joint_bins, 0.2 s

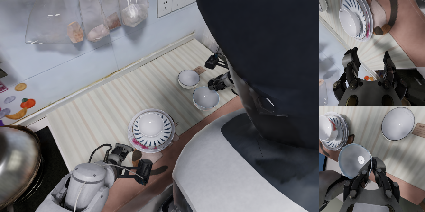R joints -124 -26 122 -130 -13 2 57, 335 -297 144, 46 38 -80, 39 -90 -20, 2. L joints 42 -3 -23 -141 110 -38 -5, 286 180 147, 35 -46 -82, -50 65 -57, 69. Camera 44 193 815, 44 -31 -84, -58 -81 0

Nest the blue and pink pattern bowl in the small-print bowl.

136 139 115 125 130 139 120 0 128 128 128 128 128 128 128 148
